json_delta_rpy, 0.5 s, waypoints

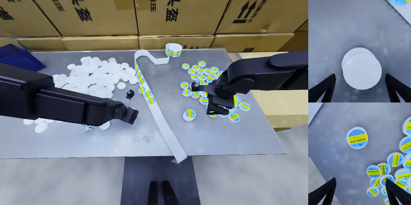R 401 -205 149, 1 1 -100, 95 -31 0, 77. L 416 159 34, 24 -13 -96, -45 -89 1, 76. Base. Camera 218 29 513, 49 -1 -87, -3 -100 -1

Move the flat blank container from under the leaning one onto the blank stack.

{"right": {"position": {"x": 0.1, "y": -0.1, "z": 0.0}, "rotation": {"roll": 0.0, "pitch": 0.0, "yaw": -0.1}, "grip": 0.78}, "left": {"position": {"x": 4.4, "y": 0.4, "z": 15.2}, "rotation": {"roll": 0.8, "pitch": 0.3, "yaw": 0.4}, "grip": 0.78}}
